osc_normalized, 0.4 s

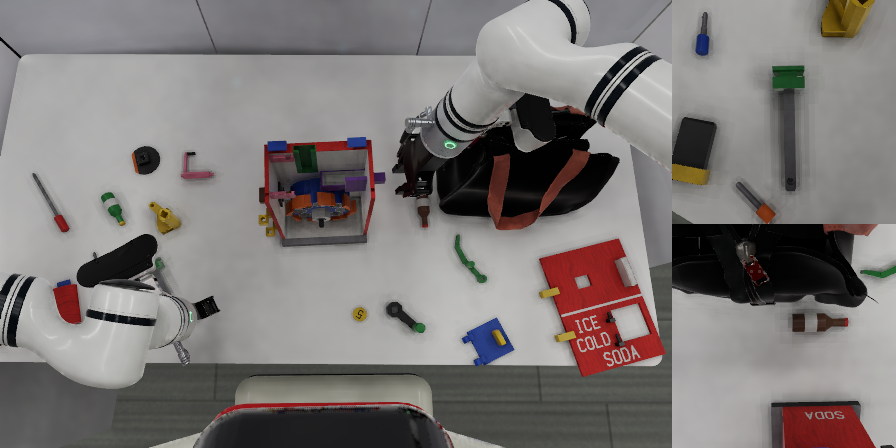R 393 -108 190, -3 22 -97, -100 -10 0, 27. L 204 206 100, 9 8 -99, 46 -89 -3, 23. Camera 147 -11 866, 25 0 -97, -1 -100 0

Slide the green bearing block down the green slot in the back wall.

[0.000, 0.000, 0.000, 0.000, 0.000, 0.000, 0.09, -0.014, 0.059, -0.032, -0.008, -0.041, 0.027, 0.19]
